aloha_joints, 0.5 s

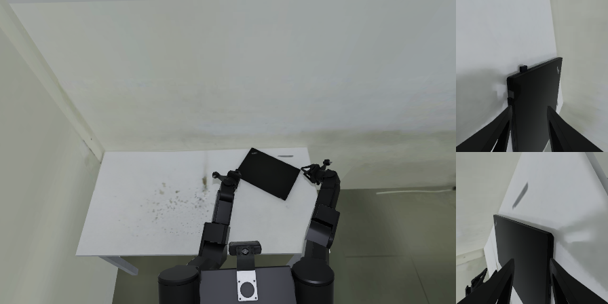R joints -42 21 -19 -39 -57 2 73, 606 -375 57, 59 59 -56, -30 -48 -82, 39. L joints 29 15 -8 71 66 44 -23, 595 -9 58, 74 -38 -56, 48 -30 83, 40. Camera -99 44 1322, 56 -1 -83, -3 -100 -1
[0.512, 0.256, -0.145, 1.237, 1.148, 0.765, -0.406, 0.40, -0.729, 0.364, -0.340, -0.675, -1.000, 0.035, 1.272, 0.39]

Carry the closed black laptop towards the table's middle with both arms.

[0.513, 0.214, -0.194, 1.153, 1.266, 0.696, -0.304, 0.40, -0.817, 0.390, -0.306, -0.413, -0.986, 0.189, 1.198, 0.39]
